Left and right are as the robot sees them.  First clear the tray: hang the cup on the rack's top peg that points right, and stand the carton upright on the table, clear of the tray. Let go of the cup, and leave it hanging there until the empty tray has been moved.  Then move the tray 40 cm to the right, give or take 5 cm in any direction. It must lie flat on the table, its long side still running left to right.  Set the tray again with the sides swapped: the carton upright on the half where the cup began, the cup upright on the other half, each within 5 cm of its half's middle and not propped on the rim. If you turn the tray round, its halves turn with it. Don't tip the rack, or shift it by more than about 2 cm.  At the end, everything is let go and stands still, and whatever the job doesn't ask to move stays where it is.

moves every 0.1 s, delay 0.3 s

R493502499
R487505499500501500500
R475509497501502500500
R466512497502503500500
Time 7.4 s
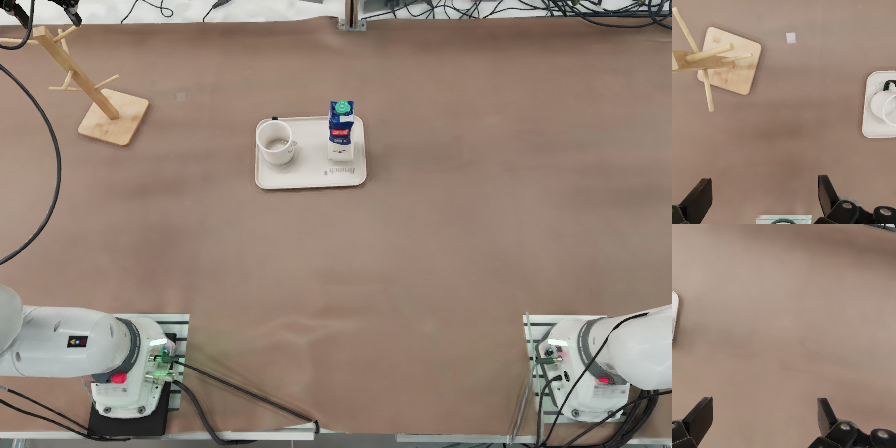C571 R611646401495600502597504524085e633596283 L367655397501599486600499505086e374601289

R458515496502504501500
R456516495503505501500
R456516495503505500500
R456515494503505500500
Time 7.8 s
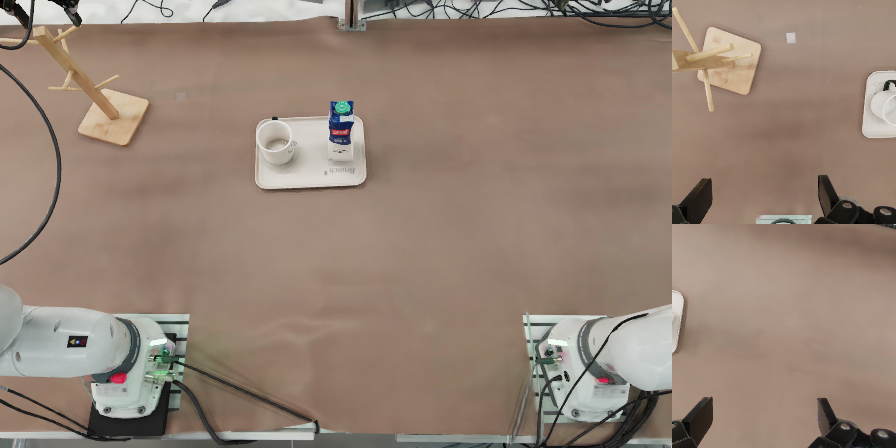C571 R604649400495600502597505523085e632596282 L367655397501599486600499505086e374601289

R457515494503505500500
R458515495503505500500
R460517496503505499500
R460518498503505499500
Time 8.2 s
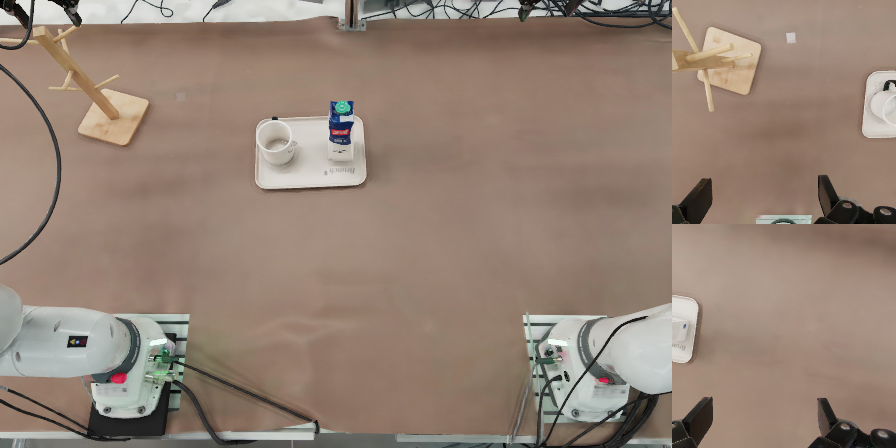C571 R589654398493600504598506520085e630596282 L367655397501599486600499505086e374601289

R460519499503505499500
R460520499504505499500
R460520499504505499500
R460520499504505499500
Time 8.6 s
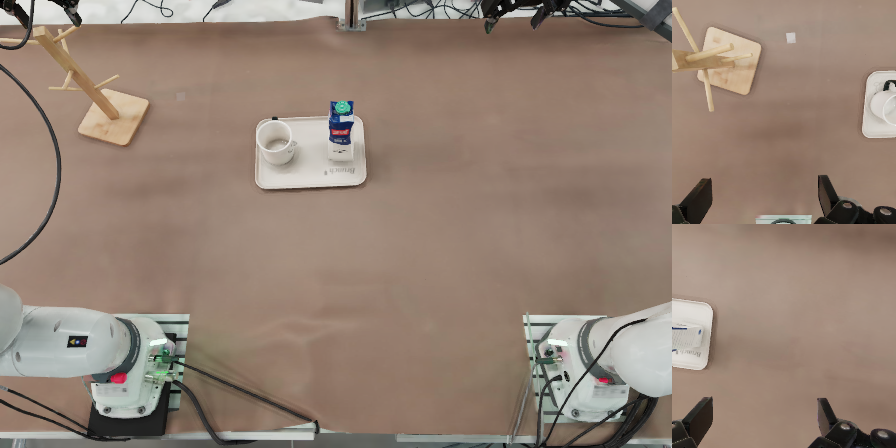C571 R575659396492600505598507516085e627596282 L367655397501599486600499505086e374601289

R461521499503505499500
R461521499503505499500
R461522500503505499500
R461523500504505499500
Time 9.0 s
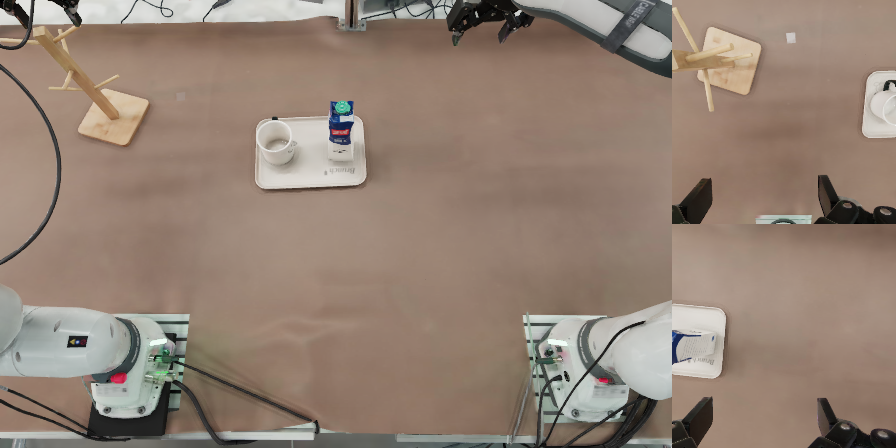C571 R562665394492599507599507513085e624597284 L367655397501599486600499505086e374601289

R461523500504505499500
R461524500504505499500
R461524500504504499500
R461524501504504499500
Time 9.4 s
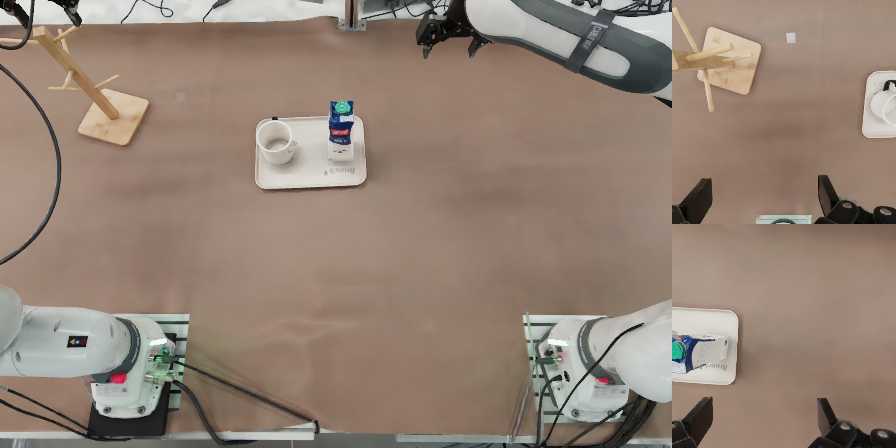C571 R550672393492599508599507509085e620599286 L367655397501599486600499505086e374601289

R460524502504504500500
R460524502504505500500
R459523503503505500500
R459523504503505500500
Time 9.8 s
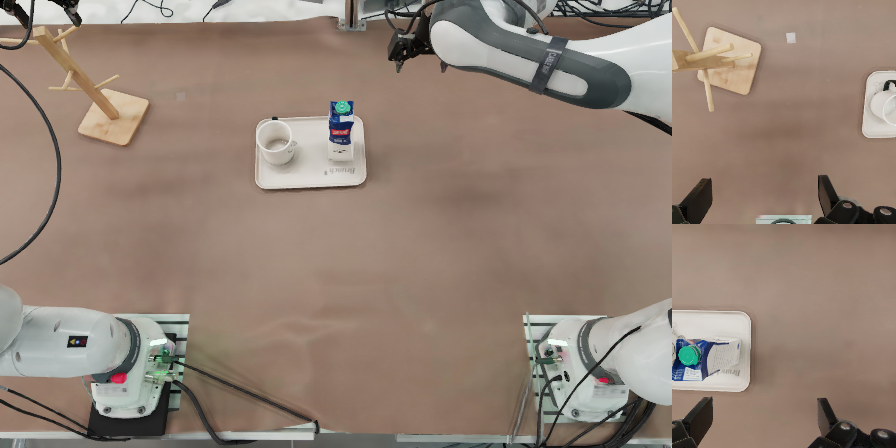C571 R538680391493599510600507506085e616601289 L367655397501599486600499505086e374601289

R457522506504504500500
R456522507504504500500
R457521506504504500500
R459520506504504500500
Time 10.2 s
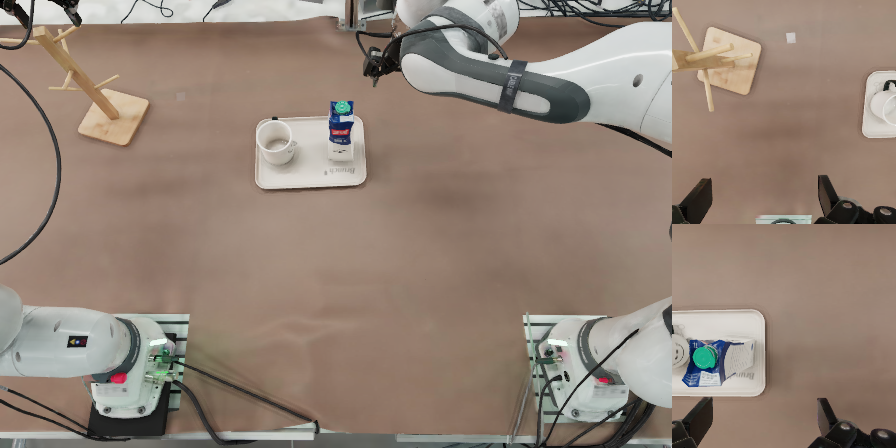C571 R527689389493599512600507502085e611605292 L367655397501599486600499505086e374601289

R463517507504504500500
R467514508503504500500
R477507509503503500500
R479505510503503500500
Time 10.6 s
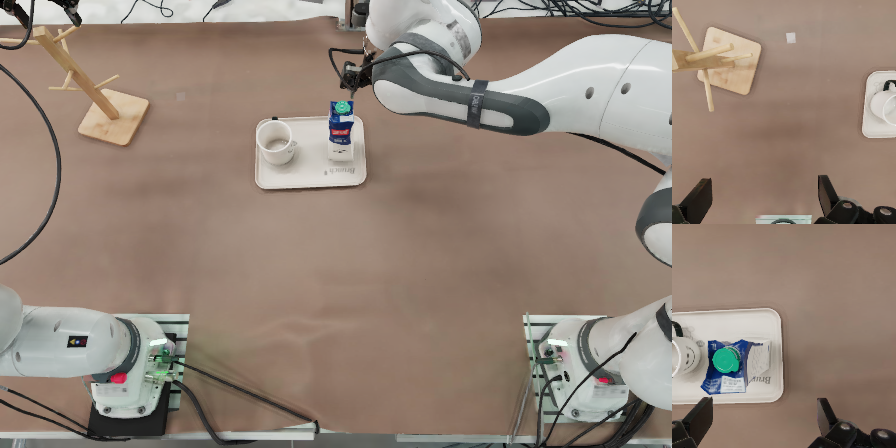C571 R515697387493599514600507499085e605609296 L367655397501599486600499505086e374601289

R481503509503503500500
R484501509503502500500
R484502508503502500500
R485502508503502500500
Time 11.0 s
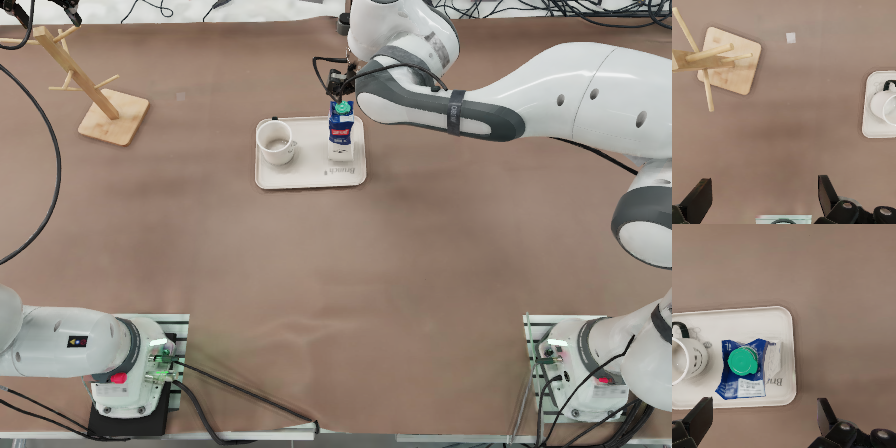C571 R509701387493599514600507498085e600613298 L367655397501599486600499505086e374601289

R487502508503502500500
R487502508503502500500
R487502508503502500500
R489500508504502500500
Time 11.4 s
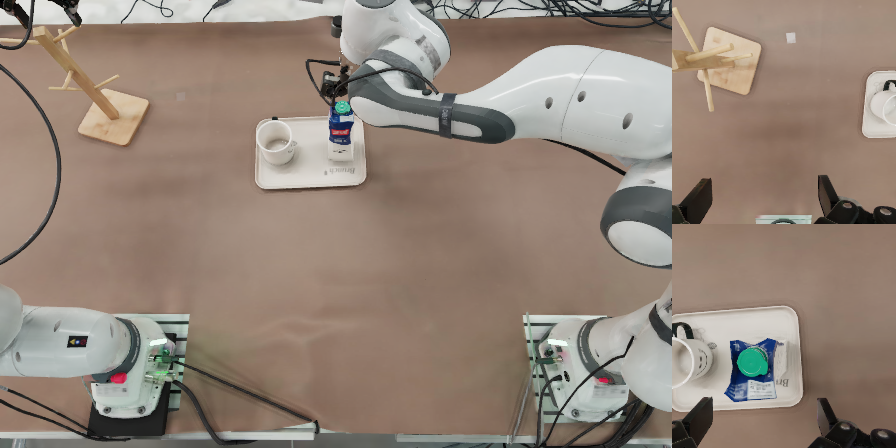C571 R506703387493599514600508497085e598615299 L367655397501599486600499505086e374601289

R488500508504502500500
R488501507504502500500
R489500508503502500500
R491499508503502500500
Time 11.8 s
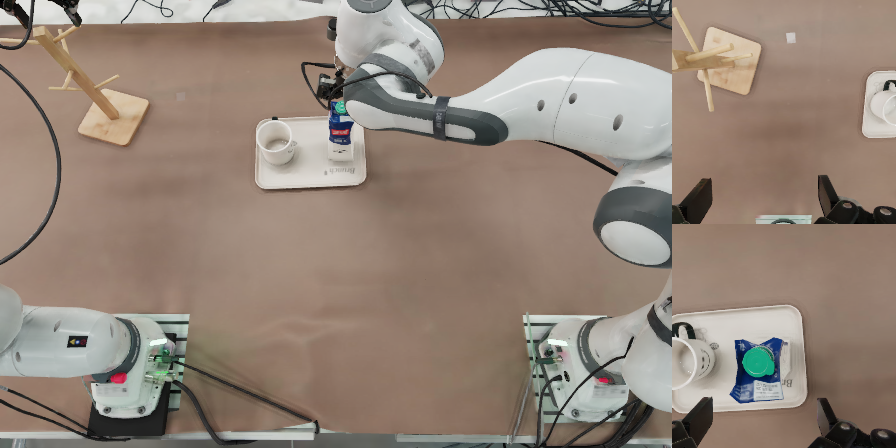C571 R504705387493599515600508496085e597616300 L367655397501599486600499505086e374601289

R493497509503502500500
R495497509503502500500
R495496509503501500500
R495496509503501500500
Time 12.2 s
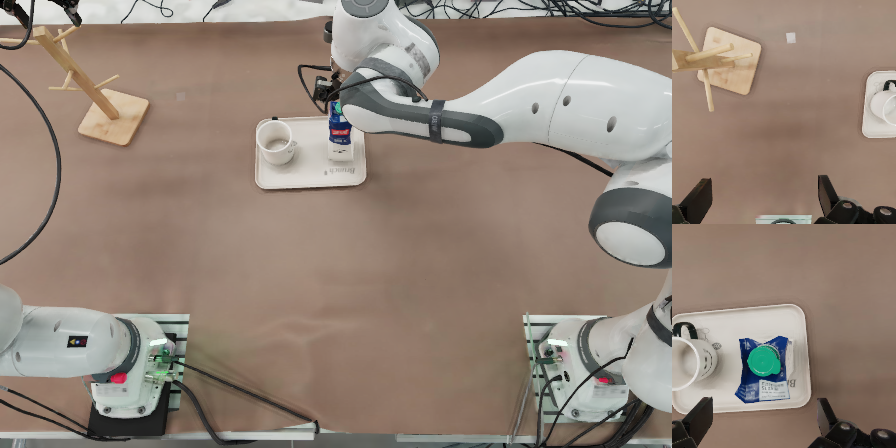C571 R502705386493599515600508496085e596617300 L367655397501599486600499505086e374601289

R496496509503501500500
R496497509503501500500
R496497508503501500500
R496497508503501500500
R496497508503501500500
R496497508503501500500
R496497508503501500500
R496497507
R496498505
R497499503
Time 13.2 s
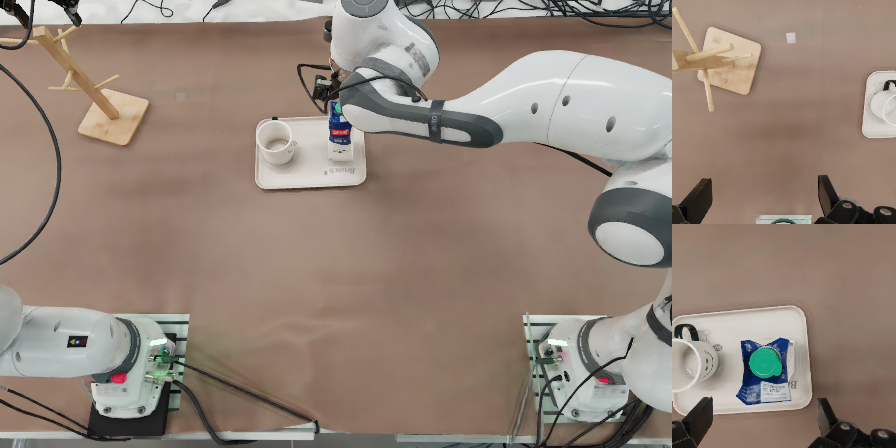C571 R502705387493598516600508496085e596617300 L367655397501599486600499505086e374601289

R499500502
hold
hold
hold
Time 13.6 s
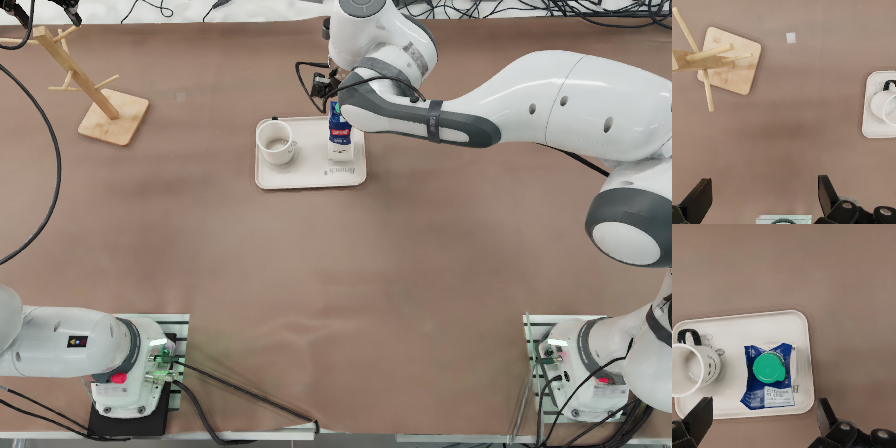C571 R501705388493598517600508495085e596618300 L367655397501599486600499505086e374601289

R499506502
R498512503
R497519505
R497524506
R497527506
R497527506
R497525506
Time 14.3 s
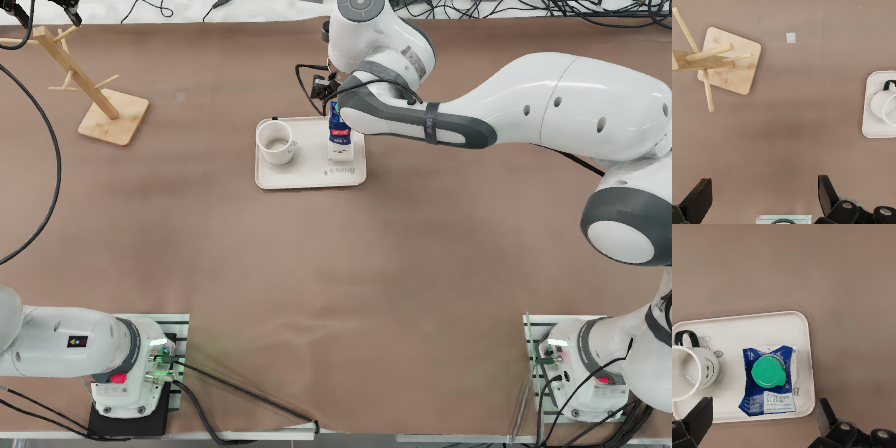C571 R501708389493598518600508495085e595619301 L367655397501599486600499505086e374601289

R497523506
R498520506
R498518505
R498515505
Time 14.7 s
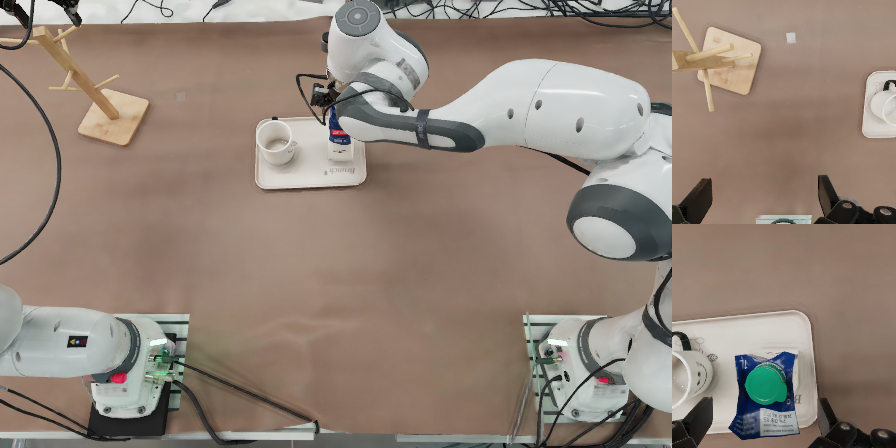C571 R500716390493598517600508495085e593622303 L367655397501599486600499505086e374601289

R498513504
R498511504
R498509504
R498508503
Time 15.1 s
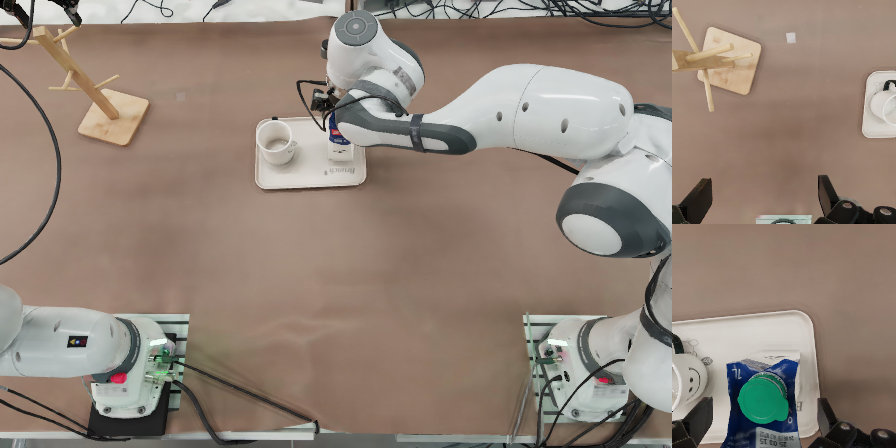C571 R500723392493598517600508495085e591625305 L367655397501599486600499505086e374601289

R499508503
R499505503
R499503502
hold
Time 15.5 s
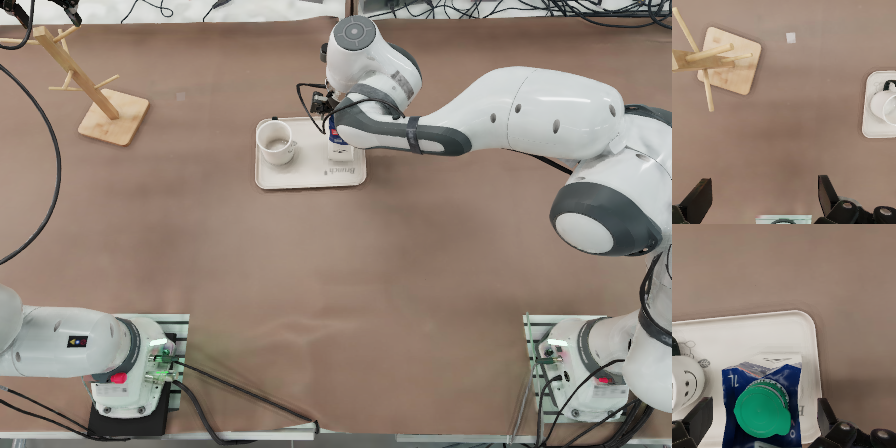C571 R499726392493598517600508495085e590627306 L367655397501599486600499505086e374601289

hold
R500499501500499500460
R500499501500499500460
R501500501500500500460
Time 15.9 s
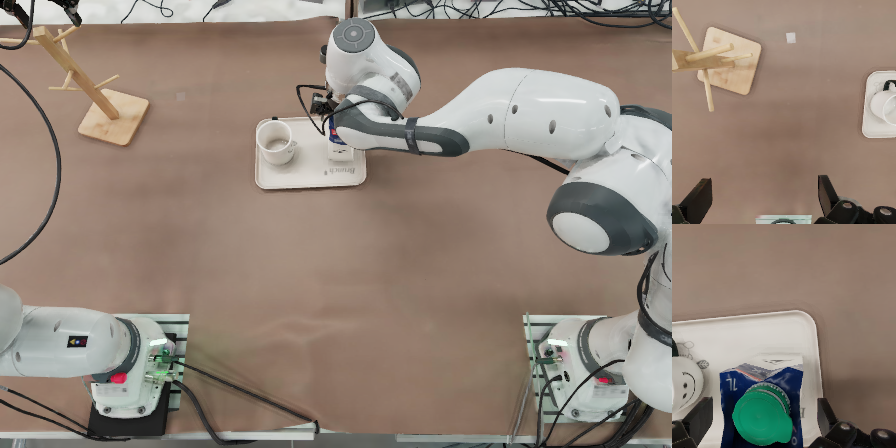C571 R499727393493598517600508495085e590628306 L367655397501599486600499505086e374601289

R501500501500500500460
R502501500500500499460
R502502500500500499460
R502502500500500499460
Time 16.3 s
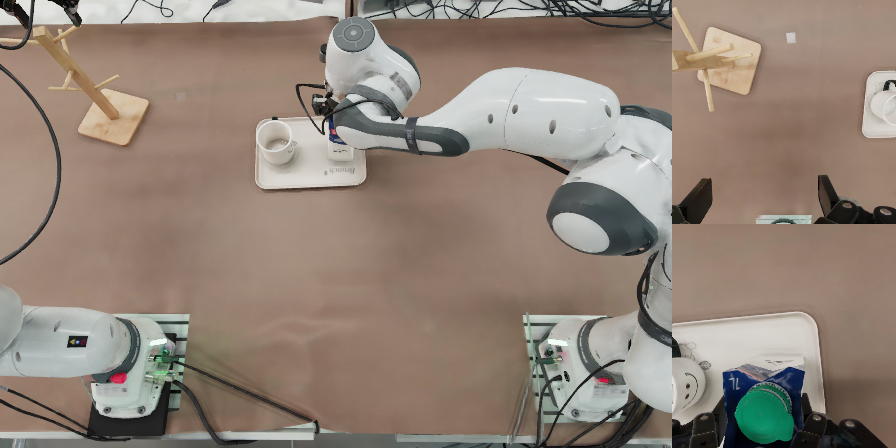C571 R499726393493598518600508495054e590628306 L367655397501599486600499505086e374601289

R502502500499500499460
R502502500
R502502500
R502502500
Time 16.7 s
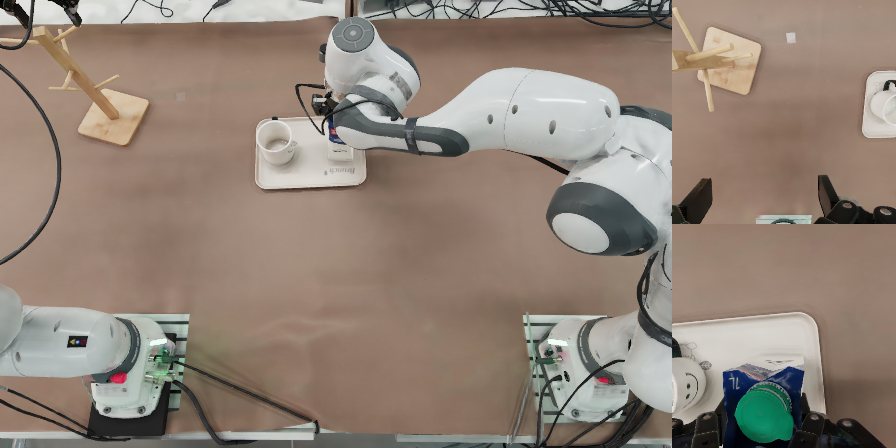C571 R498726393493598518600508496053e590628306 L367655397501599486600499505086e374601289

R502502500
R502496500 L506503500500500500464
R503489500 L512506499500501500464
R503478498 L522512498501502500465
R503467497 L530516498502502501480
R509463487 L537520496502502501494
R516461475 L541520493502502501500
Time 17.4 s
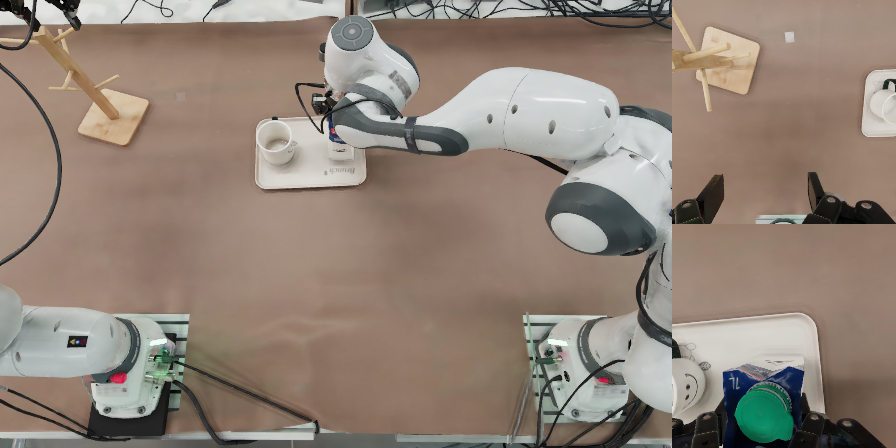C571 R499726394493598518600508495053e590628306 L368656397501599485600499504063e374601289

R523469462 L542519490503502501500
R531479451 L541518489503502501500
R536488444 L539518487504502501500
R538492442 L538519487504502501500
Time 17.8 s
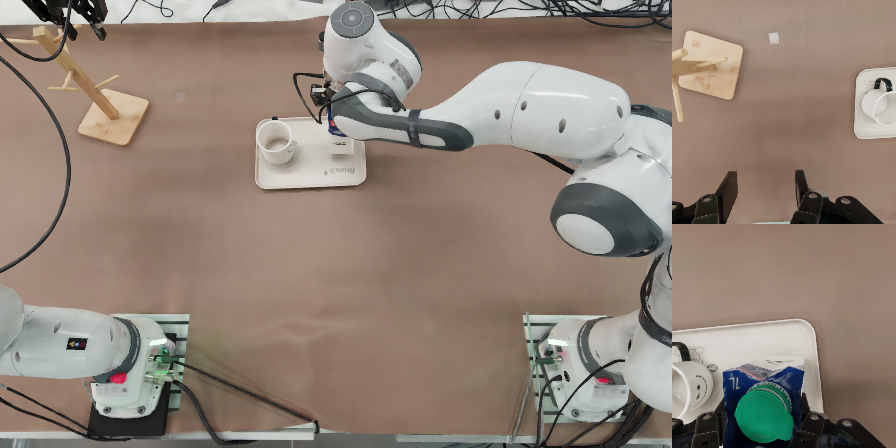C571 R499718394493598519600508495053e591625305 L379663398501599486600499500050e376601289

R539494442 L537520487504502502500
R540493442 L536520488503502502500
R540493443 L535521489503502502500
R540492443 L534521490503502502500
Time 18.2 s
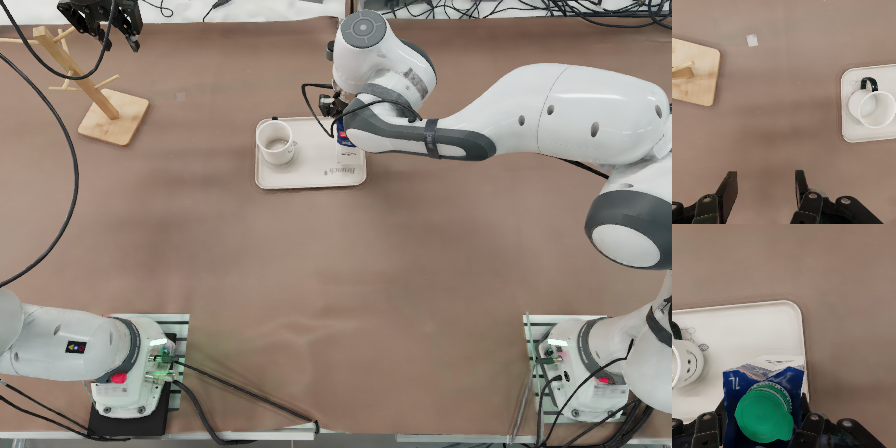C571 R505716384495598518600506495053e596616298 L392669397500599488600500497050e379600287

R540493444 L533522490504502502500
R540493444 L533523491504502502500
R541493444 L532524491504502502500
R541493445 L532525492503502503500
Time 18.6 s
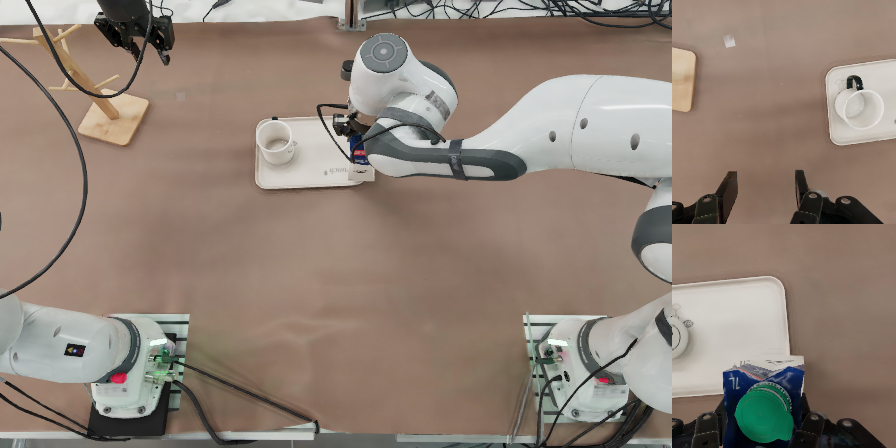C571 R512716371495598517600506495053e603608291 L405677395500599489600500493050e381599286

R540494445 L531526493503502503500
R540495446 L530527495503502503500
R537499451 L530529498504502503500
R535504455 L529531499503502503500
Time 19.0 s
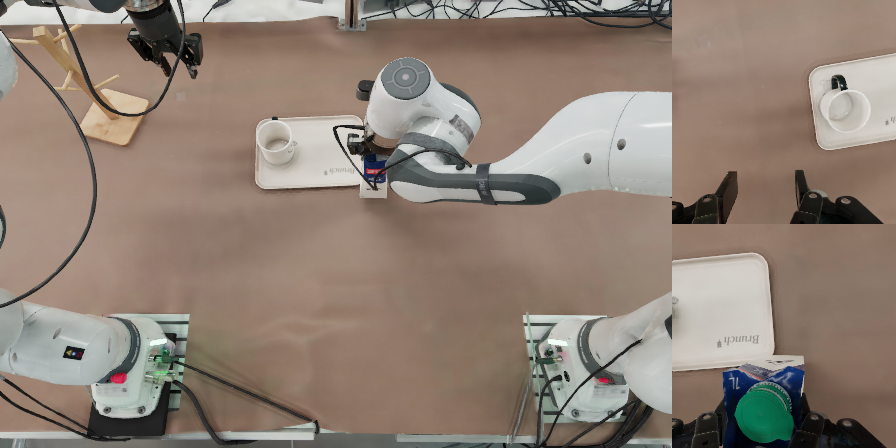C571 R519715361495599516600506495053e609602284 L415684394499600491600500490050e383599285

R529509463 L529532500503502503500
R525513470 L529533500503502503500
R520515477 L529533501503502503500
R517515482 L529533501503502503500
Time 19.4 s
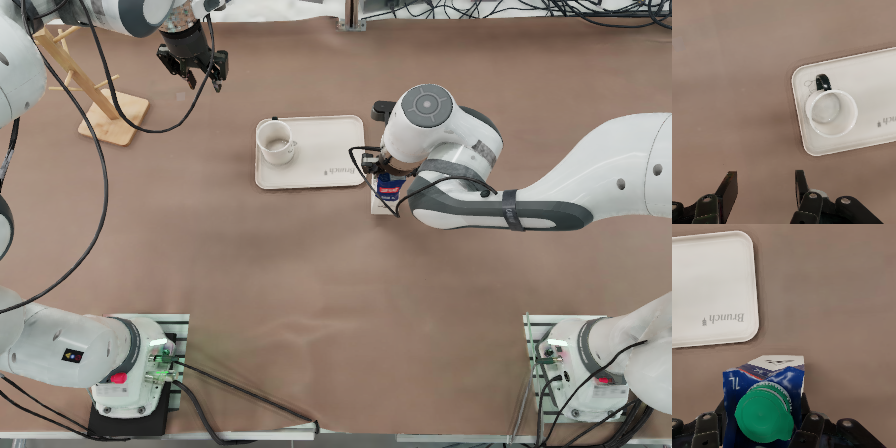C571 R526716350495599516600506496053e615598277 L426692392499600493599500487050e385600286

R515513485 L529533501504502503500
R512512488 L529533501504502503500
R510512489 L529533500504502503500
R509512491 L529533500503502503500
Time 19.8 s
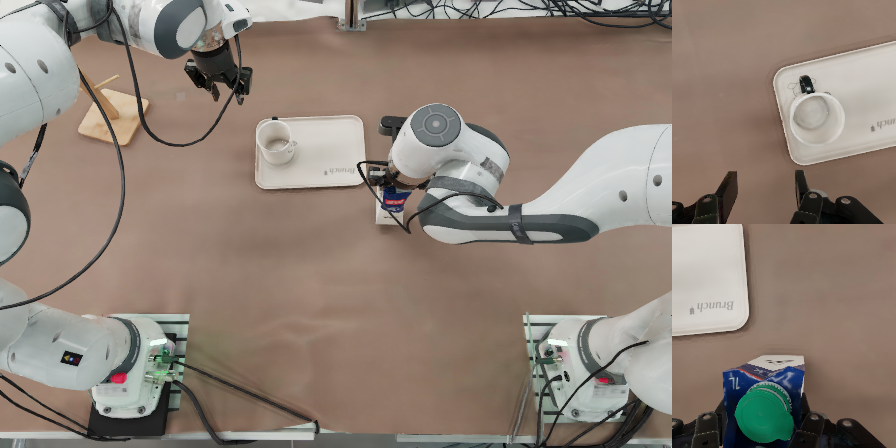C571 R529721345495599516600506495053e616597275 L436702391498600494599501485050e388602290

R508512492 L529533501503502503500
R507513492 L529533502503502503500
R507510493 L528530503504502502500
R507507493 L528527504504502502500
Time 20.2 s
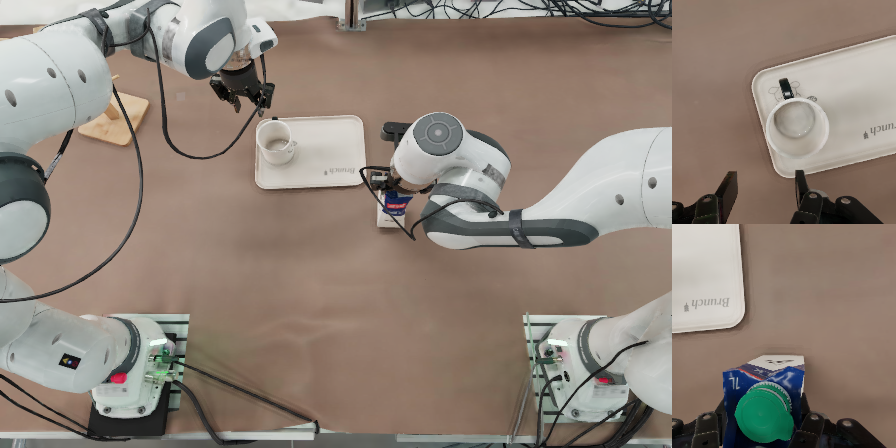C571 R531725343494598517600506495053e616597276 L447714389497600496598502482050e392605294

R508504493 L524523505503501502500
R508502493 L522520506503501502500
R508502494 L519516507503501502500
R508502494 L517514508503501502500
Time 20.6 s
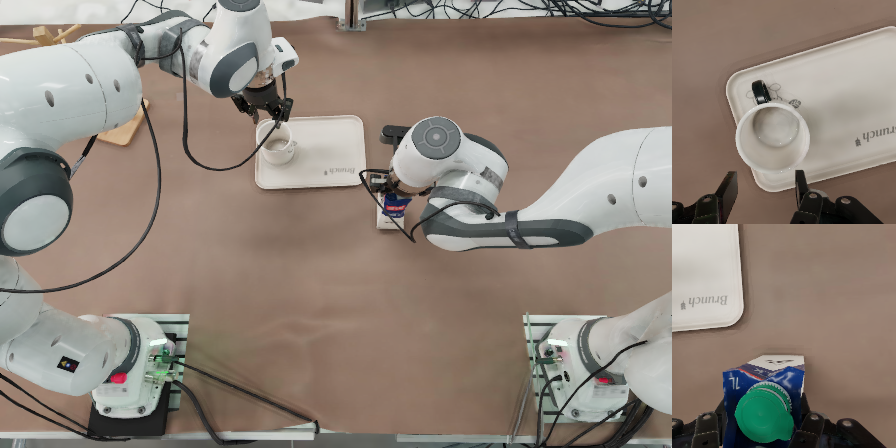C571 R530727343494598516600506495053e615597277 L455724388496600497598503479050e396608298

R508502494 L512509508503500502500
R508502494 L511507508503500502500
R508502493 L510506508503500502500
R508501494 L508504507503500501500
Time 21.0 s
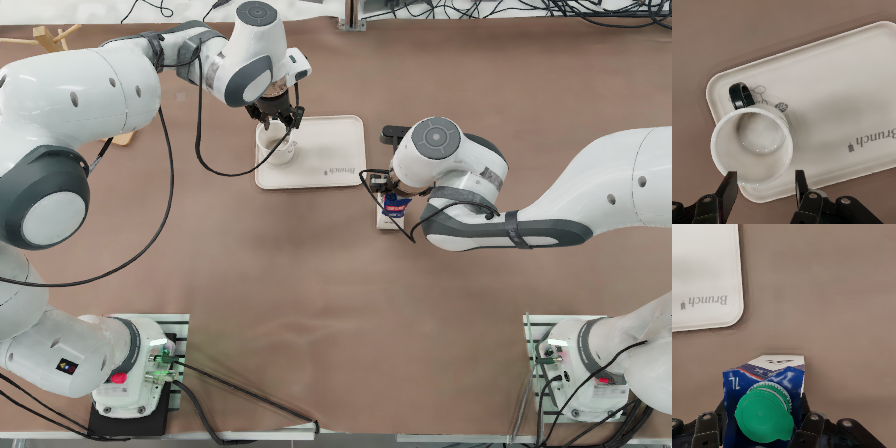C571 R530727343494598516600506495053e615597277 L460729387496600498597504478050e399611301

R508501494 L508505507
R508501495 L508505507
R508500495 L507504507
R508500495 L508504507502500502500
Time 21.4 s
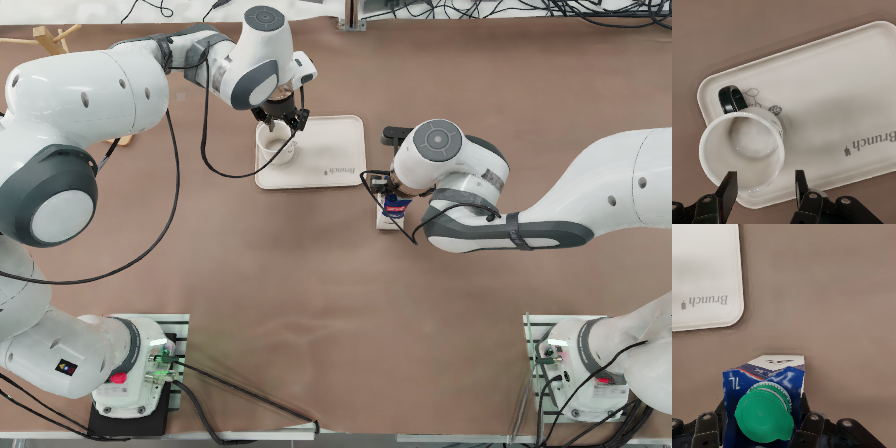C571 R531727343494598517600507495053e615597277 L463731388496600499597504477050e400612302

R508500495 L509505506503500502500
R508500495 L507504506503500502500
R508500495 L506502506
R508500495 L504501507
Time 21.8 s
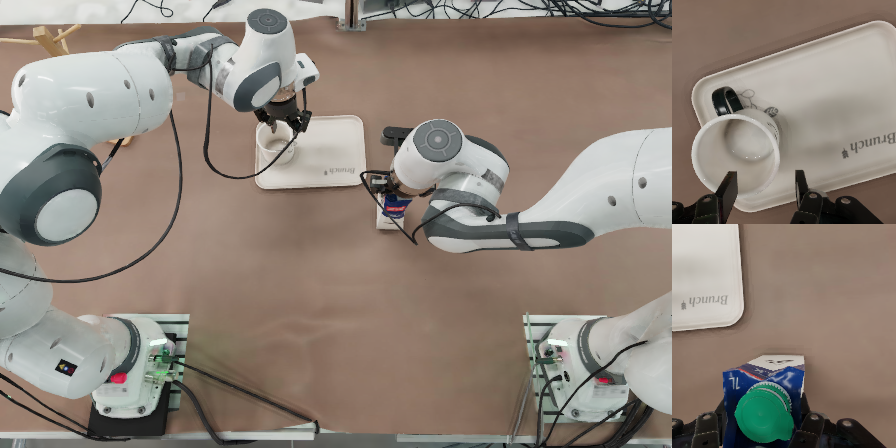C571 R531727343494598517600507495053e615597277 L464733388496600499597504477050e401613303

R508500495 L502499508
R508500495 L502499508
R508500495 L502499507
R508500495 L502499507
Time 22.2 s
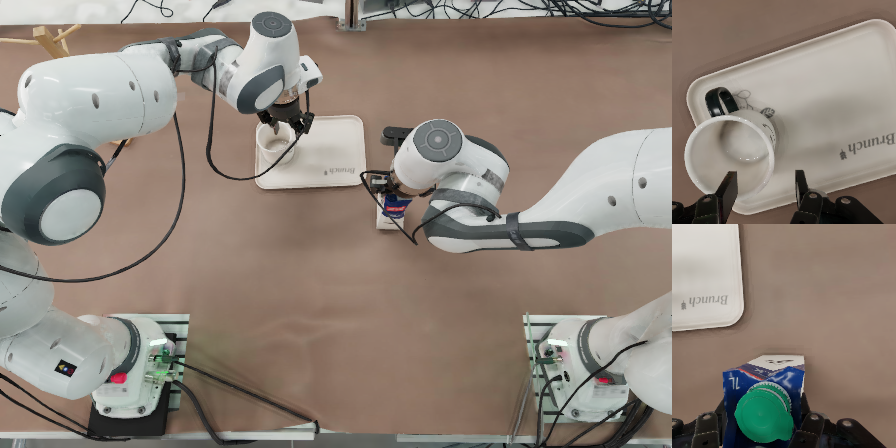C571 R531727343494598517600507495053e615597277 L465734387495600499597504476050e402614304

R508500495 L502500507
R508500495 L502500507
R508500495 L501500507
R508500495 L502500507
R508500495 L502499507
R508500495 L502499507
R508500495 L502499507
R508500495 L501500507
R508500495 L501500507
R508500495 L502500505
R508500495 L502500505
R508500495 L502500504
R508500495 L502500504
R507500495 L502500504
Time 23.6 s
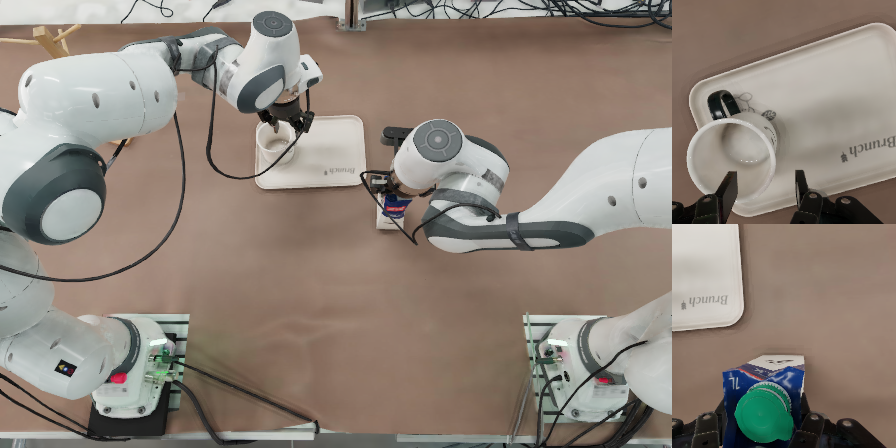C571 R531727343494598517600507495053e615597277 L465734388495600500597505476050e402614304

R507500495 L502500504
R506500496 L502500504
R505500496 L502500504
R505500496 L501500503
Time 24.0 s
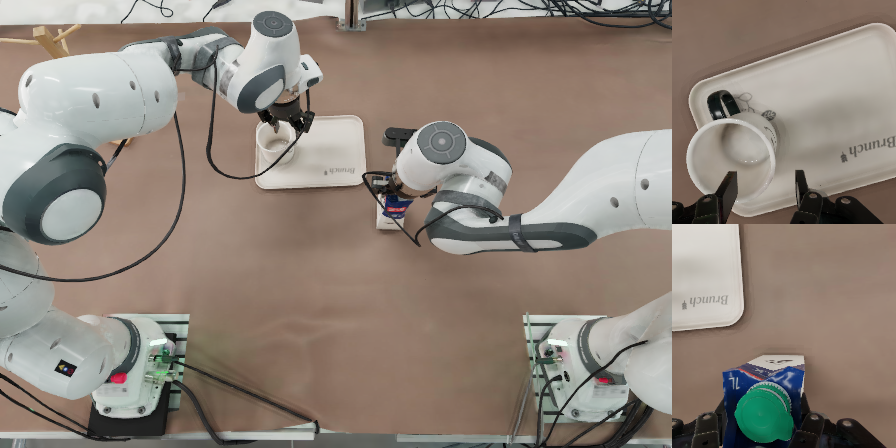C571 R531727343492598518600508496053e616597276 L465734388495600500597505477050e402614304

R505500496
R505500496
R505500496
R505500496
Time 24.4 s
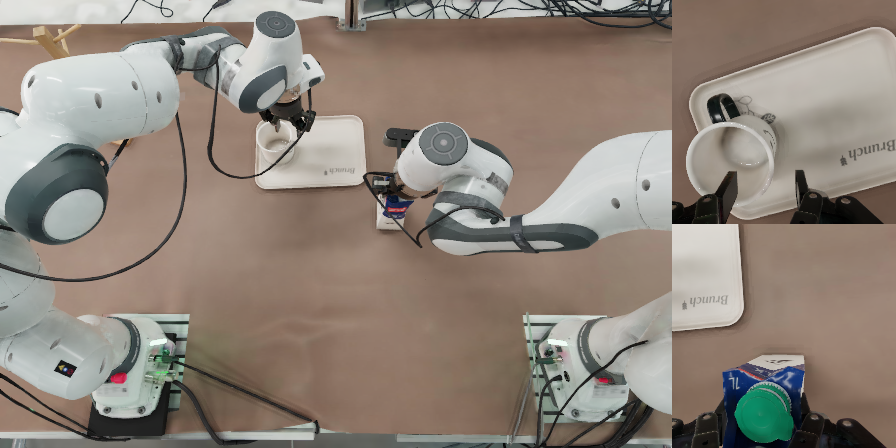C571 R531727343492598518600509495053e616597276 L466734389494600501597506477050e402614304

R505500496 L499506500
R504500497 L499513500
R504500498 L498520500
R503500499 L498525499
R502500499 L497525499500501500500
R502500500 L497523499
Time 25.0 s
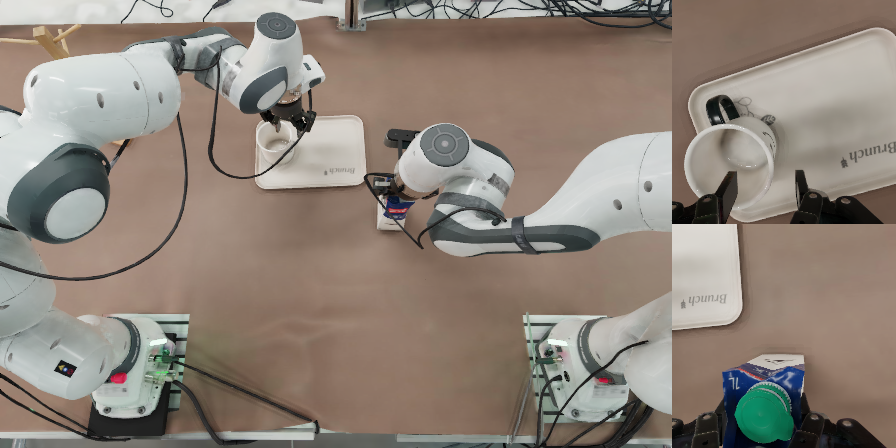C571 R532727342492598518600509495053e617597276 L466735389494600501597506477050e403615305

R502500500 L496519498
R502500500 L495516498
R502500500 L495512498
R502500500 L495511498
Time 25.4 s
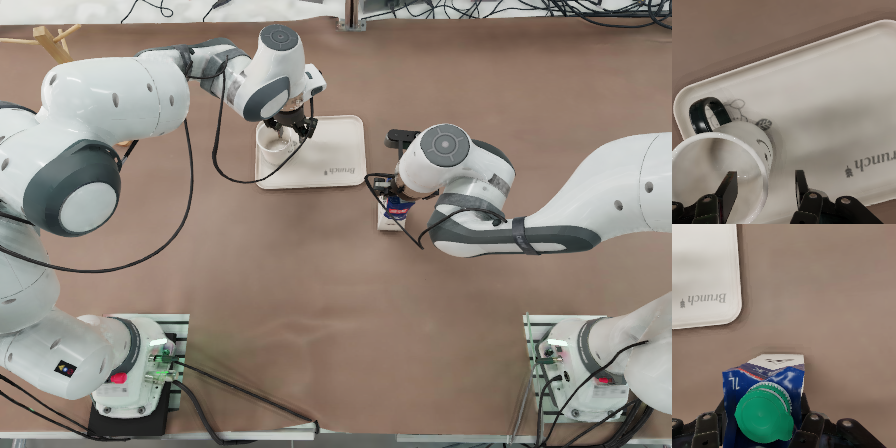C571 R532727342492598518600509495053e617597275 L466743389494600501597506476050e404618307

R502500500 L495510498
L495509497
L495506497
L495504497
